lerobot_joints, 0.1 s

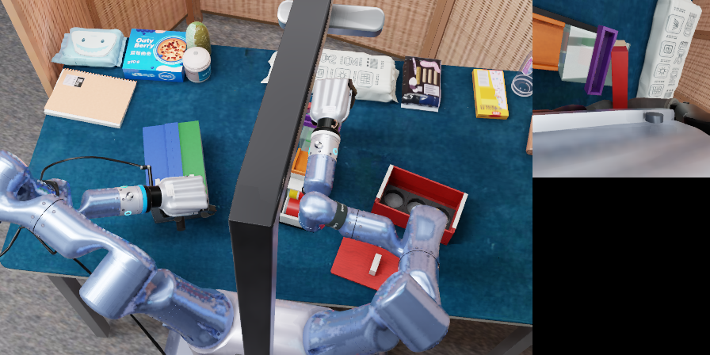R joints 61 -118 56 -92 -42 84 -107, 528 -67 251, 46 1 -89, 88 15 46, 9, tips -22 89 130, -27 118 129, -29 83 76, -47 87 73, -63 88 64. L joints -34 -52 2 -101 129 56 7, 269 211 134, -13 -7 -99, 31 -95 2, 43, tips 33 77 135, 38 139 133, 36 85 76, 53 87 71, 71 91 66. Camera -339 -48 1463, 48 7 -87, 15 -99 0
{"right_j1.pos": 61.4, "right_j2.pos": -117.8, "right_j3.pos": 56.0, "right_j4.pos": -92.2, "right_j5.pos": -41.9, "right_j6.pos": 84.3, "right_j7.pos": -106.7, "right_grip.pos": 9, "right_thumb_x.pos": -22.2, "right_thumb_y.pos": 89.5, "right_thumb_z.pos": 129.9, "right_index_x.pos": -26.9, "right_index_y.pos": 117.8, "right_index_z.pos": 128.7, "right_middle_x.pos": -29.3, "right_middle_y.pos": 83.4, "right_middle_z.pos": 76.3, "right_ring_x.pos": -47.2, "right_ring_y.pos": 86.7, "right_ring_z.pos": 73.0, "right_little_x.pos": -63.5, "right_little_y.pos": 88.0, "right_little_z.pos": 64.3, "left_j1.pos": -34.3, "left_j2.pos": -52.5, "left_j3.pos": 1.6, "left_j4.pos": -101.3, "left_j5.pos": 129.4, "left_j6.pos": 56.4, "left_j7.pos": 6.9, "left_grip.pos": 44, "left_thumb_x.pos": 32.9, "left_thumb_y.pos": 76.7, "left_thumb_z.pos": 135.4, "left_index_x.pos": 38.1, "left_index_y.pos": 139.0, "left_index_z.pos": 133.3, "left_middle_x.pos": 35.8, "left_middle_y.pos": 84.6, "left_middle_z.pos": 76.3, "left_ring_x.pos": 53.0, "left_ring_y.pos": 86.9, "left_ring_z.pos": 71.3, "left_little_x.pos": 70.5, "left_little_y.pos": 91.0, "left_little_z.pos": 65.7}

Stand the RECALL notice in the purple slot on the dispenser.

{"right_j1.pos": 65.3, "right_j2.pos": -119.1, "right_j3.pos": 59.0, "right_j4.pos": -89.6, "right_j5.pos": -39.6, "right_j6.pos": 86.9, "right_j7.pos": -109.2, "right_grip.pos": 0, "right_thumb_x.pos": -22.2, "right_thumb_y.pos": 89.2, "right_thumb_z.pos": 130.0, "right_index_x.pos": -26.9, "right_index_y.pos": 117.9, "right_index_z.pos": 128.8, "right_middle_x.pos": -29.3, "right_middle_y.pos": 83.4, "right_middle_z.pos": 76.3, "right_ring_x.pos": -47.1, "right_ring_y.pos": 86.7, "right_ring_z.pos": 73.0, "right_little_x.pos": -63.5, "right_little_y.pos": 88.0, "right_little_z.pos": 64.3, "left_j1.pos": -31.6, "left_j2.pos": -52.4, "left_j3.pos": 2.4, "left_j4.pos": -99.8, "left_j5.pos": 131.8, "left_j6.pos": 58.4, "left_j7.pos": 10.2, "left_grip.pos": 41, "left_thumb_x.pos": 32.9, "left_thumb_y.pos": 76.7, "left_thumb_z.pos": 135.5, "left_index_x.pos": 38.1, "left_index_y.pos": 139.0, "left_index_z.pos": 133.3, "left_middle_x.pos": 35.8, "left_middle_y.pos": 84.6, "left_middle_z.pos": 76.3, "left_ring_x.pos": 53.0, "left_ring_y.pos": 86.9, "left_ring_z.pos": 71.3, "left_little_x.pos": 70.5, "left_little_y.pos": 91.0, "left_little_z.pos": 65.7}
